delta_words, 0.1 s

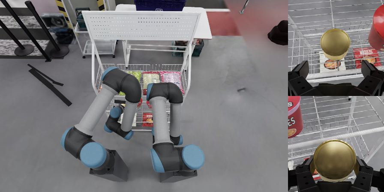R 145 1262 559, 20 70 69, 96 -1 -27, 59. L -190 1229 636, 6 82 57, 99 0 -11, 85. Camera 1033, 0 85 53, 100 0 0

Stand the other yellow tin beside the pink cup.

R right 9 up 17 away 16 ccw 3 close 40 L right 0 open 1
